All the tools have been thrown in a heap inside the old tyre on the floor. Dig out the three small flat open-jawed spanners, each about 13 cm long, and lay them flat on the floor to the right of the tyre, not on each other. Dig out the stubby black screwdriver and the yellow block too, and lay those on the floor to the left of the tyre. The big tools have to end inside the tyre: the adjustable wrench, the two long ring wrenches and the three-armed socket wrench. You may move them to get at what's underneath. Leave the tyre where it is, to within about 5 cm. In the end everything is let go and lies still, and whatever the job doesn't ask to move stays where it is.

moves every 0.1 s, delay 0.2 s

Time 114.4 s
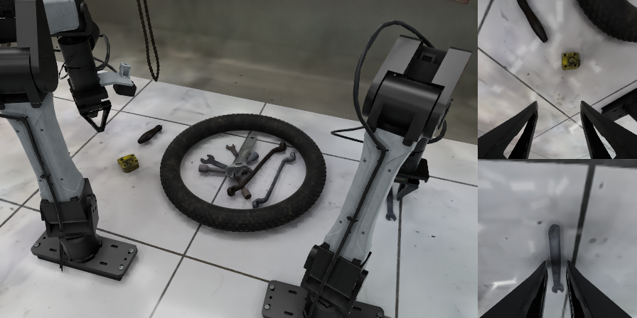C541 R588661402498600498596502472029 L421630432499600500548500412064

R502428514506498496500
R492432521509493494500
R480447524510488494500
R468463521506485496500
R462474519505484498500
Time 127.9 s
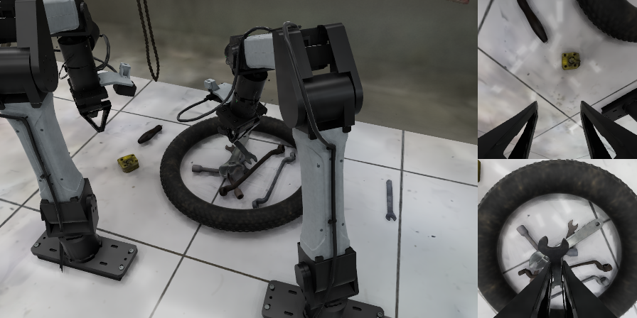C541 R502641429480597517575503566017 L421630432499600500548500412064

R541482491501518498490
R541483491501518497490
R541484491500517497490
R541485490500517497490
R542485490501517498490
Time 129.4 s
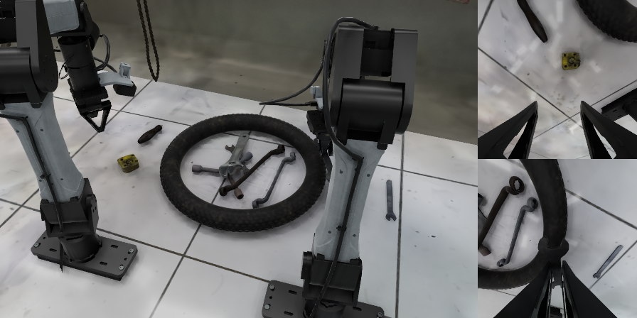C541 R554640413496600504600504506017 L421630432499600500548500412064

R542490498501516497490
R542496498500516497490
R541502497498515498490
R533514498499512498490
R525522502501509498490
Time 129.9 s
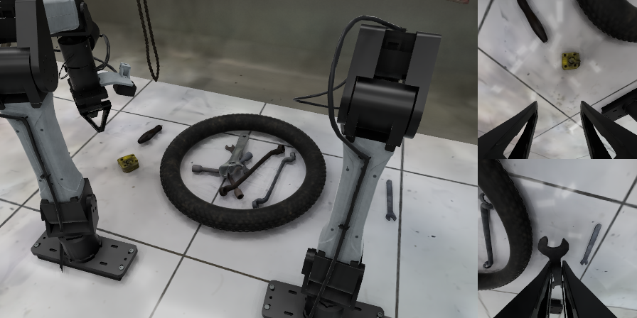C541 R570641408497600499599503485017 L421630432499600500548500412064

R517527502501507498490
R509523497498505499490
R505521498498504499490
R504518501501503498490
R503518501501502498490
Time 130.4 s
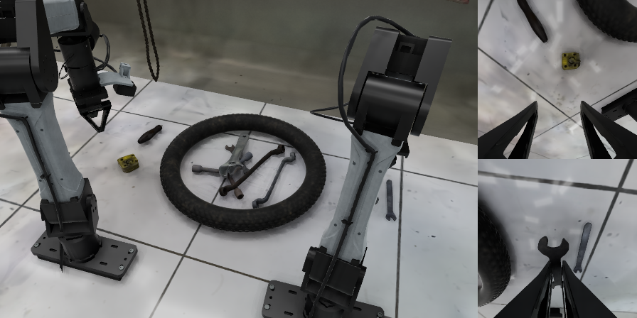C541 R576650407497600498598503478016 L421630432499600500548500412064

R502516499
R502513500
R503510501
R503508501
R503508501
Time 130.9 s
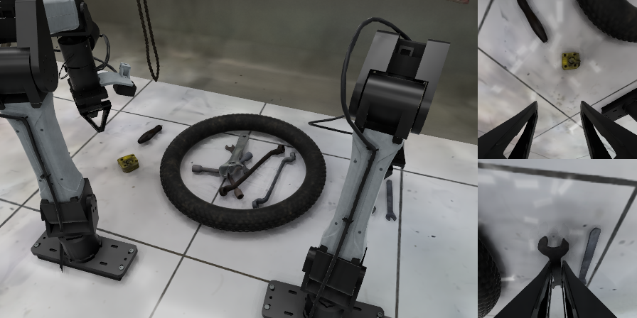C541 R576657407497600499597502478016 L421630432499600500548500412064

R503508501
R503509501
R502508500
R502506500
R502504500
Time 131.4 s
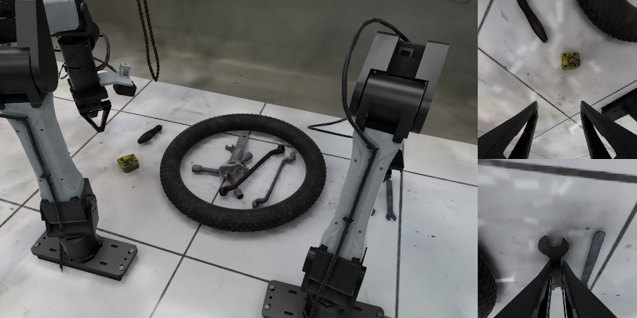C541 R576660408498600499597502478016 L421630432499600500548500412064

R502503500
R502503500
R502503500
R502502500
hold
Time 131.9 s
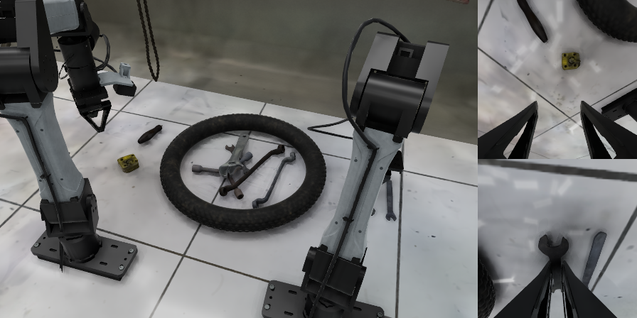C541 R577660408498600499597502477016 L421630432499600500548500412064

hold
hold
hold
hold
R500499500500500500514
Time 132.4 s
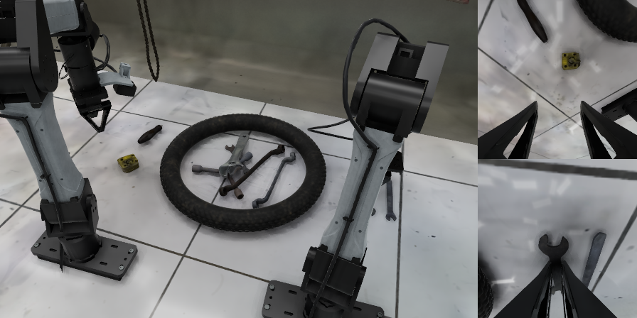C541 R577661408499600499597501476016 L421630432499600500548500412064

R500499500500500500514
R500499500500500500512
hold
hold
hold
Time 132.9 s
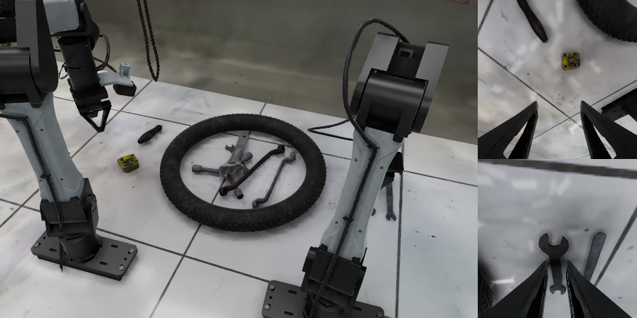C541 R577661407499600498597501476029 L421630432499600500548500412064

R500483501
R500468501
R499447506
R501429516507499497500
R490433524509496496500
R479447528509494496500
R469463526507492498500
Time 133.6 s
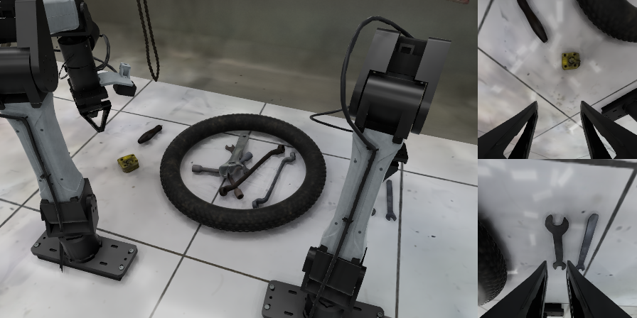C541 R576647406497600494597502476029 L421630432499600500548500412064

R464475525505492499500
R462480525505492499500
R460484526505492499500
R458487525504492499505
R459490525504492500505
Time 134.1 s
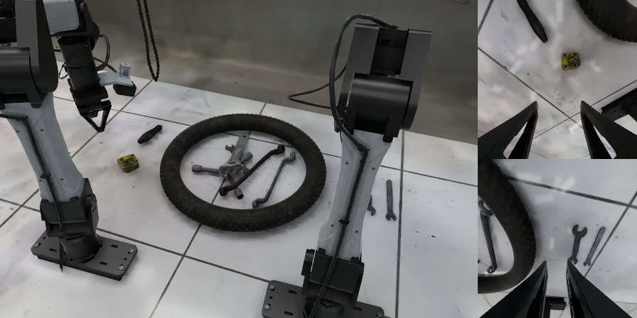C541 R561640414499600496599501490029 L421630432499600500548500412064

R459493524503492500500
R459495523502492501500
R458494523501492501500
R457494524502492501500
R456494524502492501500
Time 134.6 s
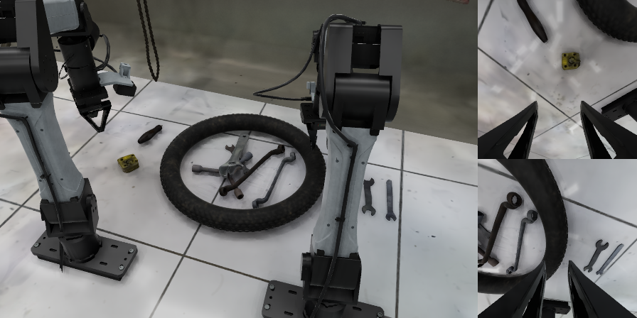C541 R545640422500600497600501503034 L421630432499600500548500412064

R456494523502492501500
R456494523502492501500
R456494523502491501505
R456494522502491501505
R456495522502491501500
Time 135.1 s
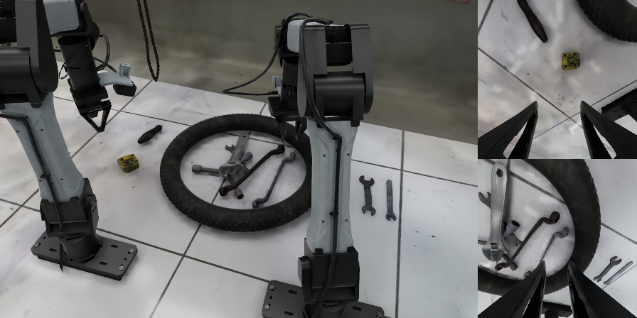C541 R528640431500600497599500516036 L421630432499600500548500412064

R455495522502491501500
R455495522502491501500
R455496521501491501500
R455499521502491501500
R456503521503491502500
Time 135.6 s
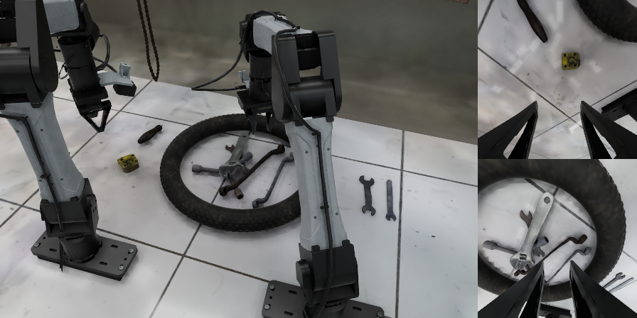C541 R512640439501600497596500529038 L421630432499600500548500412064

R459505518503491502500
R470503512502494502500
R477506508501495501500
R482508506501496501500
R483510505501496501500
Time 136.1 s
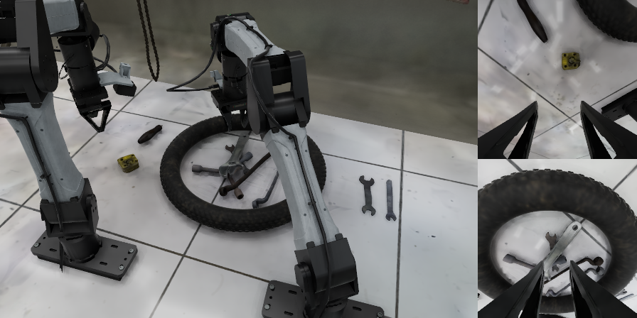C541 R499644445500600498593500537038 L421630432499600500548500412064

R485510503501496501500
R486507503501496501500
R487504504502496502500
R487505504502496502500
R487505504502496502500
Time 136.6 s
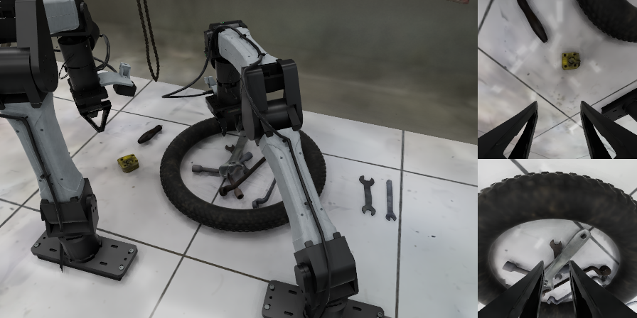C541 R496649446501600497592500539038 L421630432499600500548500412064

R487506501500495501500
R487508501500495501500
R488505501500496501500
R490499499500496501500
R491496501501497502500
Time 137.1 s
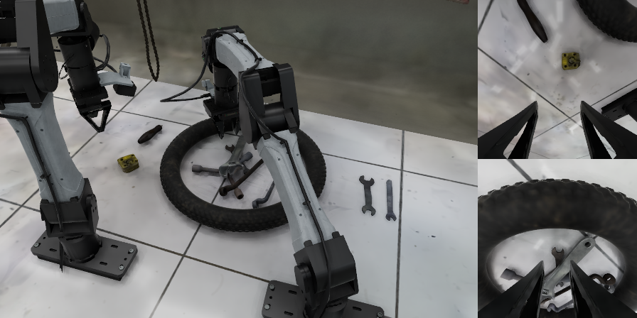C541 R494652448501600498591500540038 L421630432499600500548500412064

R492495499501497501500
R492496499501497501500
R492496499501497501500
R493496499501497501500
R495497500
